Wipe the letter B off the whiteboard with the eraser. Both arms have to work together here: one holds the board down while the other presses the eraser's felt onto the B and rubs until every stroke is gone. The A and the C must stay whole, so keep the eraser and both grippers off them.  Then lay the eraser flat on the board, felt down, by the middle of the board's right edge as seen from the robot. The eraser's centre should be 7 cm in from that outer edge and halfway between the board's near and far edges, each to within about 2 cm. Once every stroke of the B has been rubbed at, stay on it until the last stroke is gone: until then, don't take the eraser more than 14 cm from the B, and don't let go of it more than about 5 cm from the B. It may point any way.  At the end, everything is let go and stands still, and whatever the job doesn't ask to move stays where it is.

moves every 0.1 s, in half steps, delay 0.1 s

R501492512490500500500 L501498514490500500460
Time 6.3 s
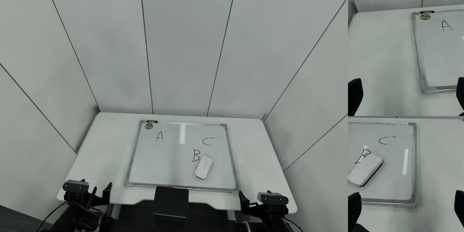C548 R581669303499554584600500501101 L431666310506553584600503491100

R501486524482500501500 L501494530482500501460
R500478546470500501500 L502494554470500501460
R501470564464502504500 L503492574466500502460
R496474578464504508500 L512500584464504502460
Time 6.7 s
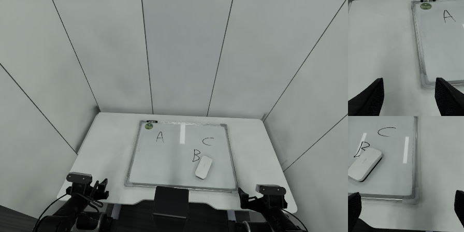C548 R581667308499567574600500501101 L431667316506567574599503490037

R492484582464508512500 L518508587466508502464
R491490568473510513500 L519510571474508501480
R485500567477514513500 L527518567476510501500
R483506569476516509500 L531528567474512501500
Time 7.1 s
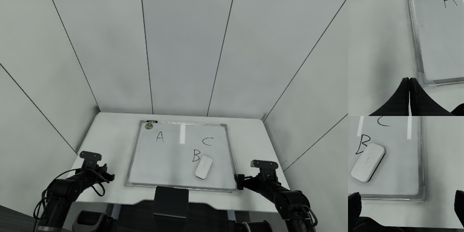C548 R579666319496580560600508497101 L434670328508580559599501484000

R481510569476518509500 L533530565476512501500
R475516569478520509500 L541536560478514503500
R467524570478520507500 L549540556478516503500
R459528572478520507500 L553546556476518505500
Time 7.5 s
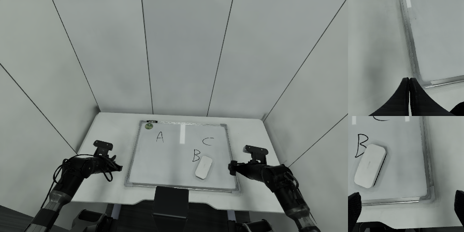C548 R575670330496588547598512486101 L440676337511589545597500476000

R474518551486516503500 L536530540484510503500
R470522547488516501500 L536534534486510503500
R462530548488516499500 L542544532486510505500
R452538554486518501500 L550554536482514505500
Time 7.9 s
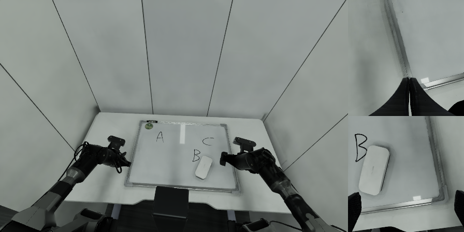C548 R568676337499593536596511476101 L446684342511594532595500468000

R464530544490516500500 L539544530486510505500
R462534540490516498500 L539546526486510505500
R456540538490516496500 L545554522486512507500
R448548542490516494500 L551564522484514507500
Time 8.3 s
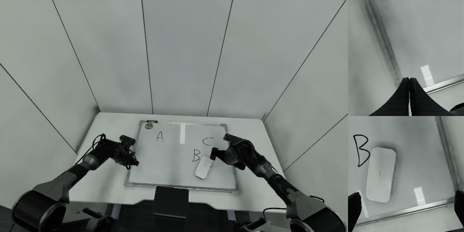C548 R561683343502596529594508466101 L453693345510597522592499461000

R459538534494512494500 L539550518488510507500
R463536530496512494500 L535546514490508506500
R465536526496510494500 L531544511490506504500
R467536524496510494500 L530546509490506504500
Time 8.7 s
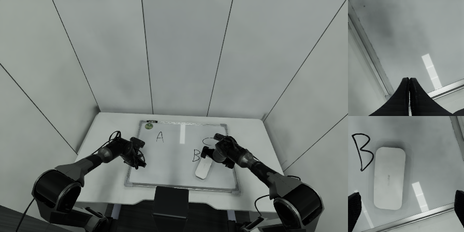C548 R554691347506597523592504460101 L459702346507599513590500455000

R473530521496508494500 L526540509492506504500
R481522517498506496500 L520528509494504502500
R485518515 L516524507496502502500
R487514513500504496500 L514520505498502502500
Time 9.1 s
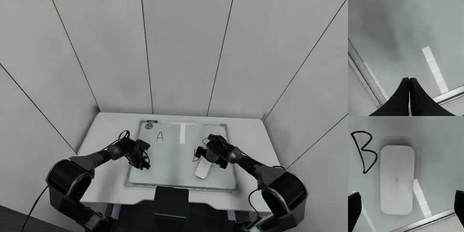C548 R550696349509598520590501457101 L462708347505600508588499453000

R489514513 L514520505498502502500
R491512512500504496500 L512518505498502502500
R490512510 L510518506
R490512510 L510516506498502502500
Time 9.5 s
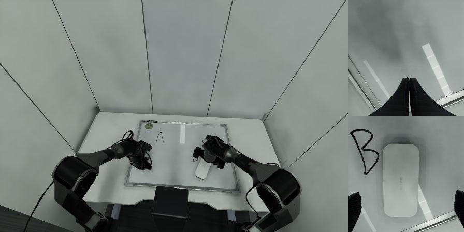C548 R548698349510598519589499455101 L463711347504600506587500451000

R490510510500502496500 L510516506
R494506510 L508510506
R498502510 L506506506
R502500508 L504502506
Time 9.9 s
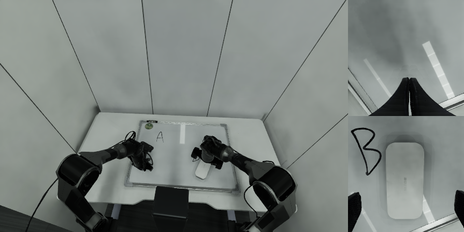C548 R546700350511598519589499454101 L464712347503600505587500450000

R502498506 L504502506
R502498506 L504502506
R502498504 L504502506
L504502506
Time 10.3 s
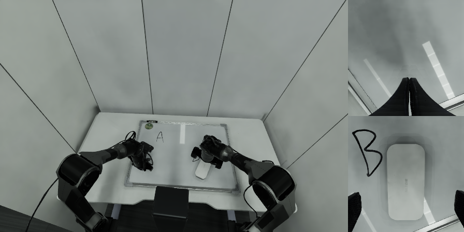C548 R546700351511598519589499454101 L464712347503600505587500451000

L502500504
hold
hold
hold
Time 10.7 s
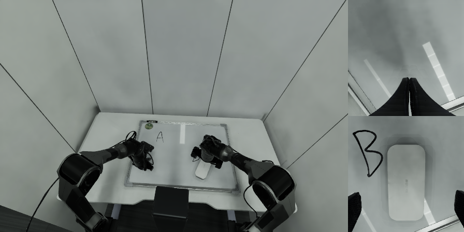C548 R546699351511597519589499454101 L465713347503600506587500451000

hold
hold
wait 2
R502530502492500504500 L500516500
R504558504486500507500 L500532500
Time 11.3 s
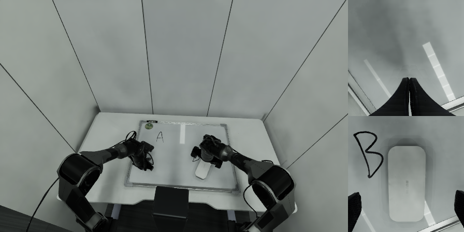C548 R546700351512597519589498454101 L465713347503600506587500451000

R502550502488500507500 L500528498
R500552500486500509500 L498526494
R500552496486500509500 L496522494
R500556496486500509500 L496520494
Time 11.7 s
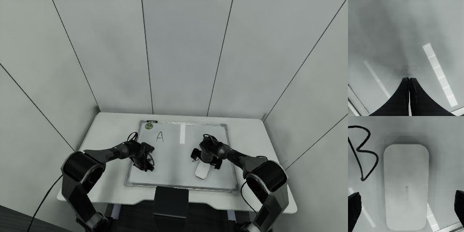C548 R547708352509599511589497454101 L465717348504600506587500451000

R500550496488500509500 L496518492
R500540494490500508500 L496516492
R502532494494500506500 L496518492
R502528494 L496520492
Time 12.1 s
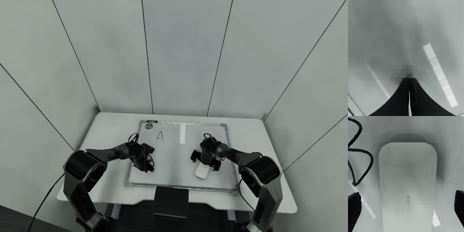C548 R547715352506600506589497454101 L465719348504600507587500451000

R502526494 L496522494
R502522494 L496518494
R502516494 L496518494
R502510494 L496520492
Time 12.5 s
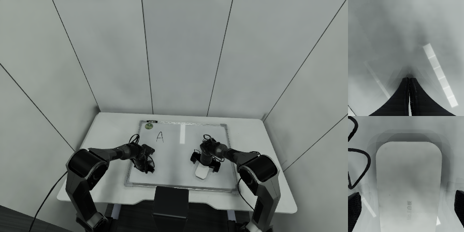C548 R546717352506600506589498455101 L465721348504600507587500451000

R504508494 L496522492
R504506494 L496522492
R504506494 L496520492
R504506494 L496520492
R502506494 L496522492
R504506494 L496522492
R502506496 L494520490
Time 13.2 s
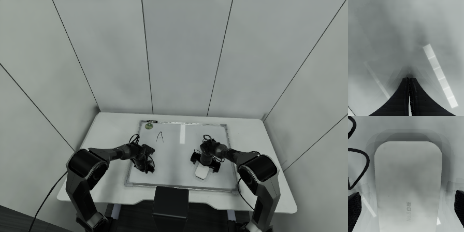C548 R547718351506600506589498455101 L465721348504600507587500451000

R502504496 L494520490
R502504496 L494522490
R502504496 L494520490
R500504496 L494520490
R500504496 L496520490
L494522490
L494520490
L494520490
L494520490
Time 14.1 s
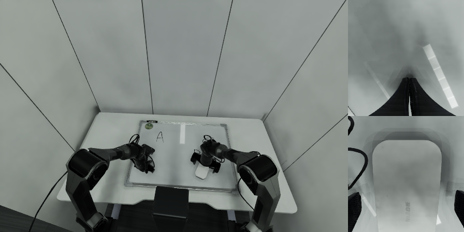C548 R547718351505600506589498454101 L465721348504600507587500451000

L494520490
L494522490
L494522490
R500500500500500500460 L494520490
R500500500500500500460 L494520490
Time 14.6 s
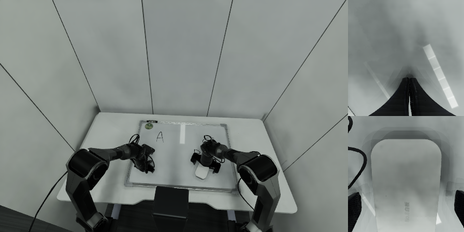C548 R547718351505600506589498454086 L465721348504600507587500451000

R500500500500500500460 L494522490
R500500500500500500460 L494520490
R500500500500500500460 L494520490
R500500500500500500460 L494520490
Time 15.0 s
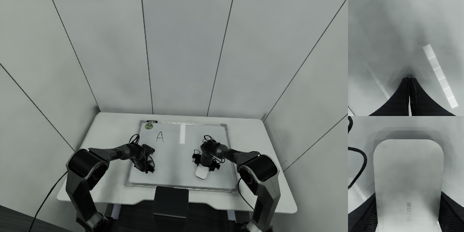C548 R547718351505600506589498454057 L465721348504600507587500451000

R500500500500500500460 L494520490
L494522490
R496482508500498500490 L494520490
R491462516 L494520490
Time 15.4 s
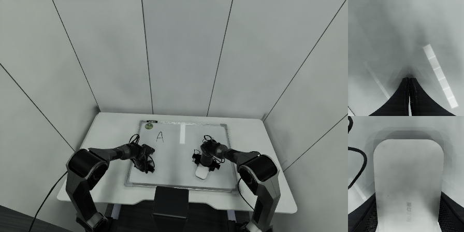C548 R547718351505600506589498454057 L465721348504600507587500451000

R474454539500494500490 L494520490
R461454558500494500490 L494520490
R459462558500494500490 L494522490
R460478554500494500490 L494522490
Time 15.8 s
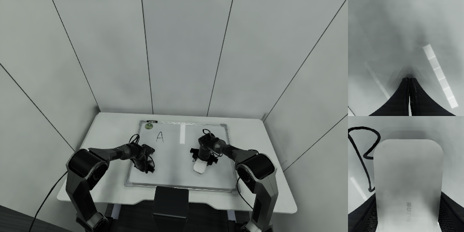C548 R542712359504600506590499456057 L465721348504600507587500451000

R462488546500494500490 L494520490
R464492542500494500490 L494520490
R470492535 L494522490
R473492527500496500490 L496520490
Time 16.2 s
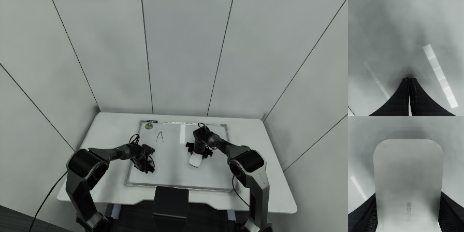C548 R537712367504600506591499458057 L465721348504600507587500451000

R479490519 L494520490
R483494515 L494520490
R485496515500496500490 L494522490
R485498515 L494520490
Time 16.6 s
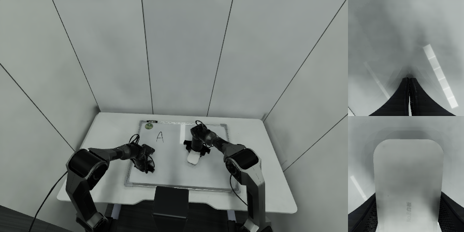C548 R535713369504600505591498459057 L465721348504600507587500451000

R483498515 L494520490
R483498515 L494522490
R484496511 L494522490
R488494507 L494520490
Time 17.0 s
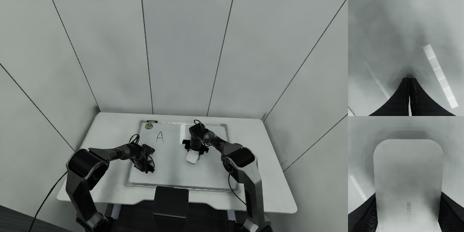C548 R534715371504600505592498460057 L465721348504600507587500451000

R490492504 L494520490
R490490502 L494522490
R492488502 L494522490
R492488502 L494520490
R492488502 L494520490
R492488502 L494522490
R492488502 L494522490
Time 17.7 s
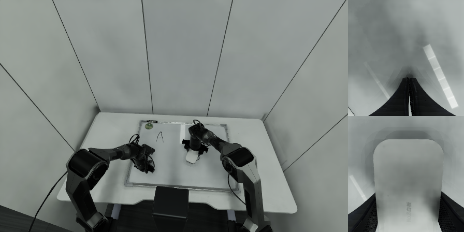C548 R534715372504600505592498460057 L465721349504600507587500451000

R492490502 L494520490
R496494500 L494520490
R498496500 L494522490
L494522490
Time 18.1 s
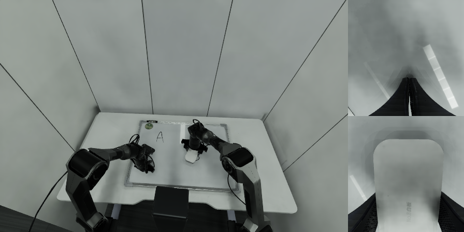C548 R533714372504600505592498460057 L465721349504600507587500451000

L494520490
L493520488
R498516500 L493522488
R496534502 L493522488
R498544502 L493520488
R500548498 L493520488
R514534491 L493522488
R526520489 L493522488
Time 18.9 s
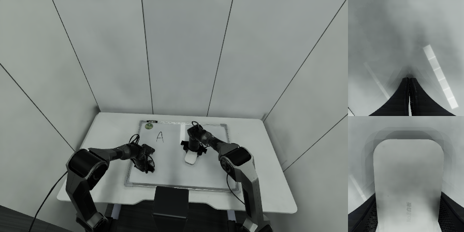C548 R532718372504600506592499461057 L465721349504600507587500451000

R541520480 L493520488
R555520473 L493520488
R561520471496500496490 L493522488
R559518473496500496490 L493522488
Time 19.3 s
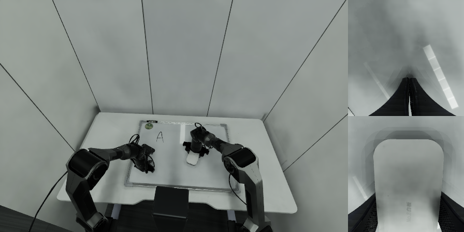C548 R537718370502600508592501461057 L465721349504600507587500451000

R531518485496500496490 L493520488
R506518496496500496490 L493520488
R482516505496500496490 L493520488
R466516512496500496490 L493520488
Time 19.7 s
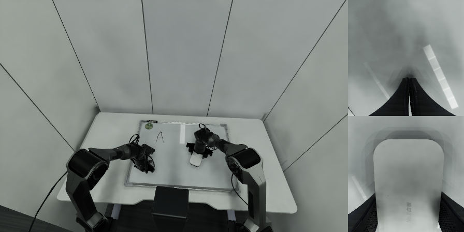C548 R539718369503600507592500461057 L465721349504600507587500451000

R461516514 L493522488
R460516512 L493522488
R490518500 L493520488
R516518489 L493520488
